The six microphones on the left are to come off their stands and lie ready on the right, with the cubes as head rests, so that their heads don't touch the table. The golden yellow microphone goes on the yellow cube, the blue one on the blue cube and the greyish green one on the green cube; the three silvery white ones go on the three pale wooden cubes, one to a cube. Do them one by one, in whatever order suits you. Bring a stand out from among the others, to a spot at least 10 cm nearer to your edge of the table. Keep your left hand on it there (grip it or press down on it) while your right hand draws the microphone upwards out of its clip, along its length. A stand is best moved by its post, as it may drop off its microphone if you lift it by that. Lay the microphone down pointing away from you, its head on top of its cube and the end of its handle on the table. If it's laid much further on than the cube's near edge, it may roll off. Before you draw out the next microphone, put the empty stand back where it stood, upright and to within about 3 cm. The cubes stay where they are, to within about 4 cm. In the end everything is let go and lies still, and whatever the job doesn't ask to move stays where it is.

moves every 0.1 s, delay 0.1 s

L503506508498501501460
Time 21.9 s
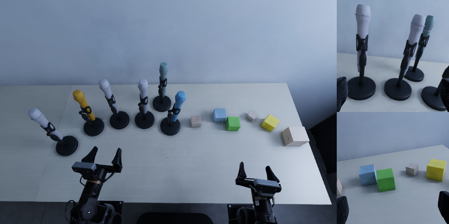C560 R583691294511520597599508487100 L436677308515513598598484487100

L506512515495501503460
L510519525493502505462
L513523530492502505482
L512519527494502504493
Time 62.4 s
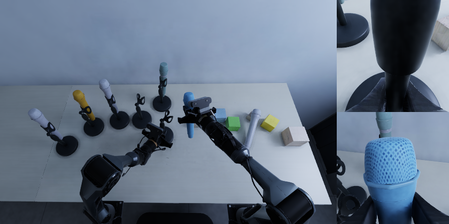C560 R520673353463550579593516534038 L493723349543552573586500449016

R525523505491508494490 L528468536510509496490
R527526506490509493490 L530469538510510496490
R530527507489510492490 L532469539510510496490
R533529507488511492490 L528474534510508495490
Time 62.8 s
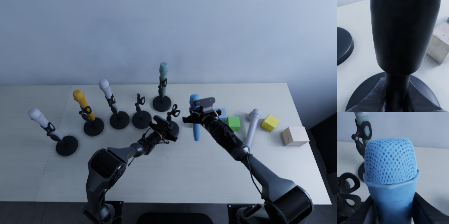C560 R528681354473560575596512524038 L501723357550552569581500441016

R535528508488511491490 L523480529509507495490
R531523508490510493490 L517483524509505495490
R532524508490510492490 L511485518508503496490
R533525507489510492490 L507484513507502497490
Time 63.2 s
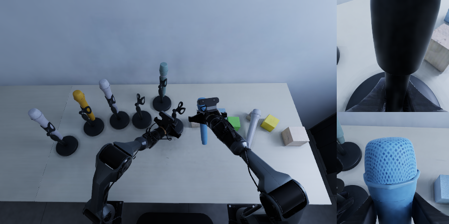C560 R537690356486571569599506513038 L505729361554554565577500437016

R532523507490510492490 L506480511508501496490
R533524506489510492490 L504486509506501497490
R535526506489510491490 L503493507505501498490
R533523506489509492490 L502496506504501499490
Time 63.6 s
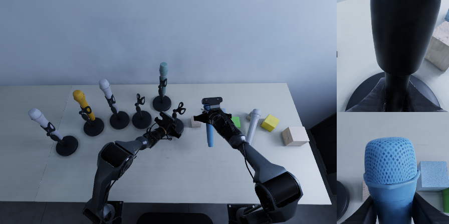C560 R547699357499580560600499503038 L506729362555552566577500436016

R534525505489510491490 L501501504503501500490
R534525505489510491490 L499506502501500501490
R532523504490510492490 L498509501
R530520504491509492490 L498509501
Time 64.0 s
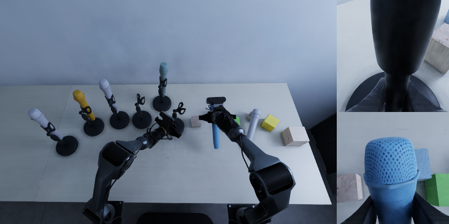C560 R556708359511586549599490494038 L506729363556550566577499436016

R527516503492508494490 L497508500
R523512502493507495490 L497508500499500503490
R520510501494506495490 L497508499499500503490
R516507500496505496490 L497508500499500503490
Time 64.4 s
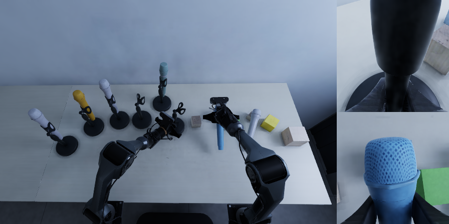C560 R562714360518589541598485489038 L507729363556549567577499436016

R514505500496504496490 L497508499499500503490
R513504500497504497490 L497508499499500503490
R513503500497504497490 L497507500499500503490
R513504499497504497490 L497508499499500503490
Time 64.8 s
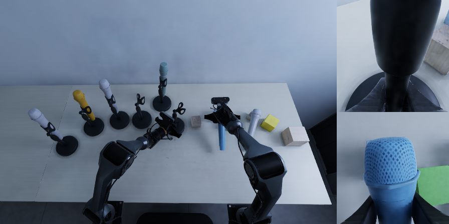C560 R565716360521590538598482487038 L507729363556549567577499436016

R513504499497504497490 L497508499499500503490
R511502499498503497490 L497508499499500503490
R509500499498503498490 L497508499499500503490
R507498499 L497507500499500503490
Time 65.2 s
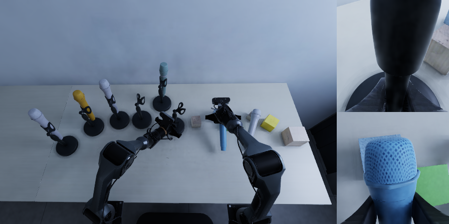C560 R566718360523590536597480486038 L507729363556549567577499436016

R507497499 L497507499498500503490
R506498498 L497507499498500502490
R506498498 L497507499498499502490
R506498498 L497506499
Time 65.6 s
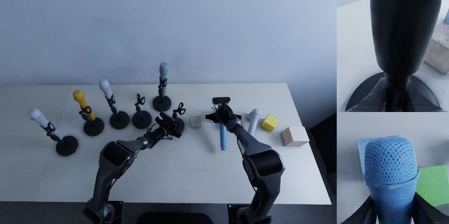C560 R567717360524590536597480486038 L507729363556549567577500436016

R506498498 L497507499498500503490
R506498498 L497507499498500502490
R506498498 L497507499
R505499498 L497506499
R503499499 L496507499498499502490
L496507499498499502490
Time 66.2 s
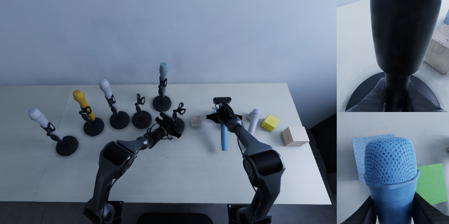C560 R568717360525591534597479485038 L507729363556549567577500436016

L496507499498499502490
L497507499498500502490
L497507499498500502490
R499505501 L496507499498499502517
R497512501499500501490 L496506499498499502517
R496519502 L496506498498500502530
R494523502 L499494501501500500518
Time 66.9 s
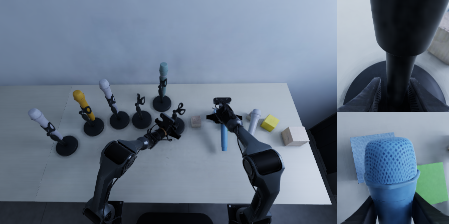C560 R568720360525591533596479484038 L505735362554554565577500436039

R495521502 L495485494503500499509
R496519500500499502490 L489481486503500498500
R498513499 L477480483504500499500
R498508499 L468478487506500500500
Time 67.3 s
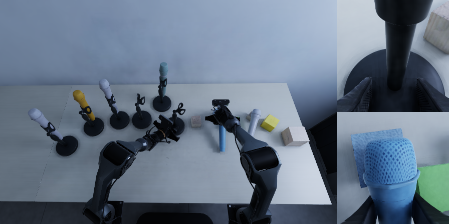C560 R567724361524591533597480484038 L501735357553556564577500436048

R498505498500500500514 L467477508508499502500
R499505498499500500506 L471478526510499503500
R499505498499500500505 L483478528510500502500
R499505498499499500506 L495480536510500501500
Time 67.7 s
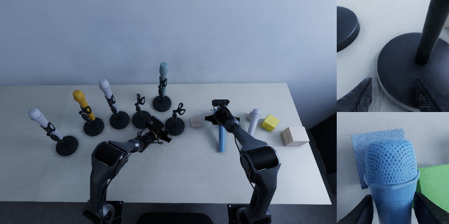C560 R567725361524591534597481484044 L490733361548556567579505439048

R498505498499499500507 L504485542509500502500
R498505498499499500505 L506487535507500501500
R497499495 L502487536507499501500
R495492492 L499488539507499502500
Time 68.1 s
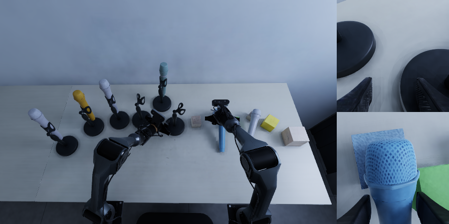C560 R567725361524591534597481484052 L491734370546555570579509440048

R493481488 L491488544507496502500
R491470484 L484487545507494503500
R491476486 L487485533506495501500
R491476487 L490482526505493500500
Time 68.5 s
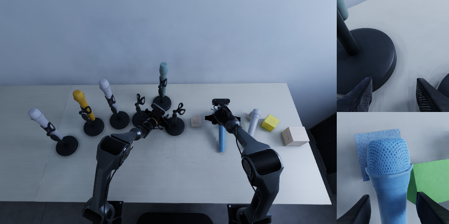C560 R566717358525591533596480483052 L488736382541555573581515444048

R491477488 L494480521504492498500
R490476488 L496479520504492498500
R491481490 L499479516504494498500
R492485491 L501480514504494498500
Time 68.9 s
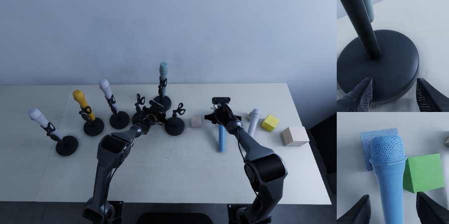C560 R564710355525591533596480483052 L485735387534555576586514451048

R493487492 L502480512504494497500
R493488493 L504481511504495496500
R493488494 L504481510504495496500
R494491494 L503481510505496497500
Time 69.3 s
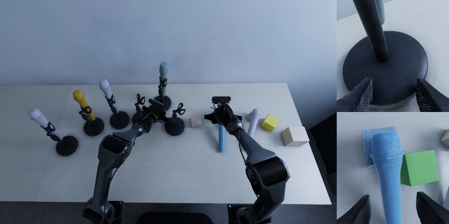C560 R563707354525591533596480483052 L485735388530556577589512457048

R495495495 L503480512505494496500
R495497496 L504481512504491494500
R495499497 L505481510503489492500
R496499497 L505480507503488490500
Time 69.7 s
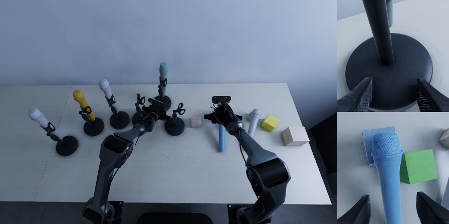C560 R563706353525591533596480483052 L485735390525556579593508465048

R496499498 L503479504503490491500
R496499498 L502478503504491492500
R496499498 L501478504505494495500
R496499498 L501477505506497497500
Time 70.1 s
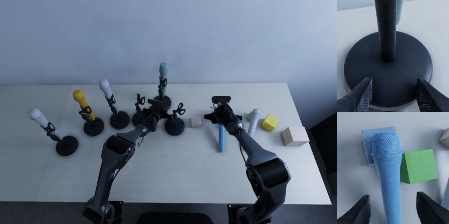C560 R563706353525591533596480483052 L485735389521557580597500474048

R496499498 L501477505506499498500
R496499498 L501477505506499499500
R497499498 L501477506506499499500
L502476506506499499500
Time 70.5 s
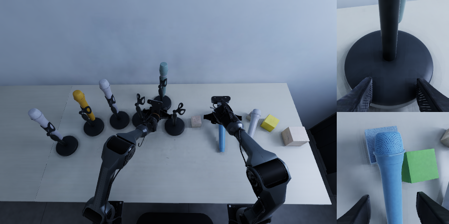C560 R562705353524591533597480484052 L485736389520557580597500475048

L502476506506500499500
L502476506506500499500
L502476506506500499500
L502476506506500499500
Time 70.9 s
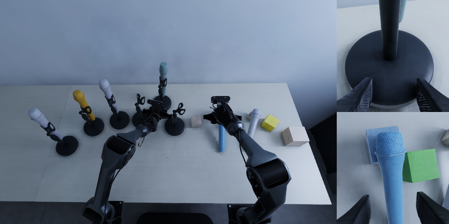C560 R562705353524591533597481484052 L485736389520557580597500475048

L502476506506500499500
L502476506506500499500
L502476506506500499500
L502476506506500499500
L502480505506500499500
L501486504504499499500
L501493502
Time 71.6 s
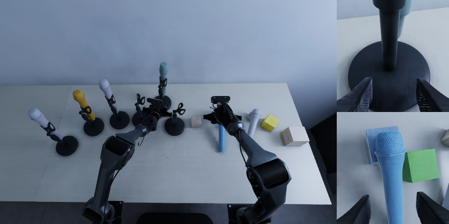C560 R562705353524591533597481484052 L485731390521553582597500476048

L501497501
L501498501
L501497501
L501497501
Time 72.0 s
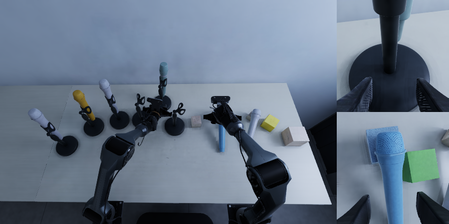C560 R562705353524591533597480484052 L485731390521553582597500476048

L501497501
L501497501
L501497501
L501498501
L501499508501501500500
L501501516
L501504525
L501509528500501501500
L498511525
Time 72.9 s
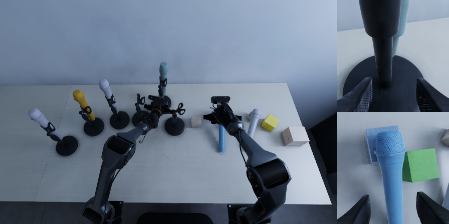C560 R562705353524591533597480484052 L488729396522551583596500474048

L496510521
L496508512499499501460
L496507506499499500460
L497506503499500500466
